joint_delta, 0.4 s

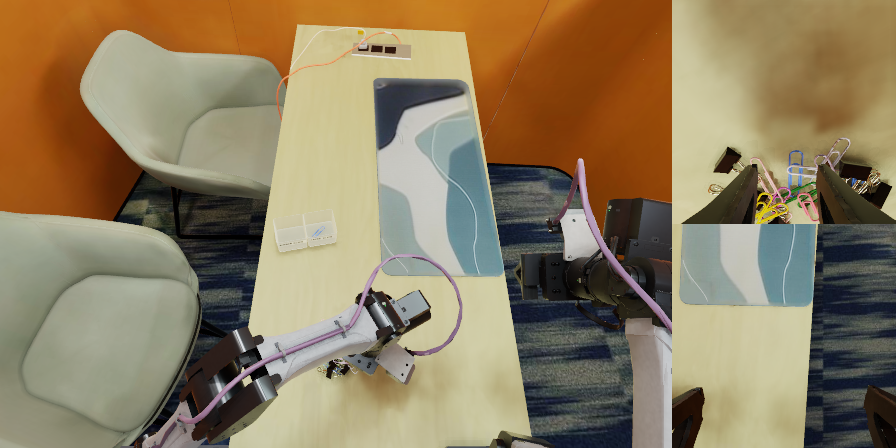R joints -12 75 90 -78 -5 -12, 278 -351 295, 46 0 -89, 2 -100 1, 90. L joints -62 129 102 -64 -1 59, 209 -67 40, 2 2 -100, -86 51 0, 31. Camera 24 2 899, 50 -1 -87, -1 -100 1

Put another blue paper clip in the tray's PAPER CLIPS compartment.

L497493494497511500499
